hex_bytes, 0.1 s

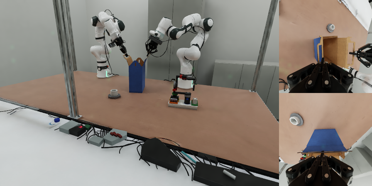R -120 155 1565, 48 87 -7, 16 -1 99, 0. L 76 148 1535, -47 88 5, -87 -47 13, 0. Camera 487, 0 32 95, 100 0 0

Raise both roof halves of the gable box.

7FA7FD800800800800FFA7FB8087FE800800800FED
